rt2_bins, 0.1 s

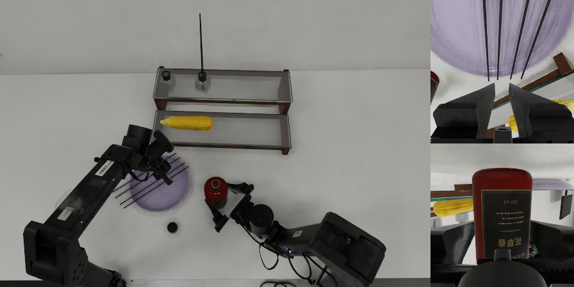R 265 7 66, 64 74 -19, -76 65 0, 69. L 356 163 80, 31 -33 -89, 78 63 4, 18. Camera -10 -7 906, 47 1 -88, -1 -100 -2

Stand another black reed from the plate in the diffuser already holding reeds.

0 128 128 128 128 128 128 173 122 131 124 130 132 126 207
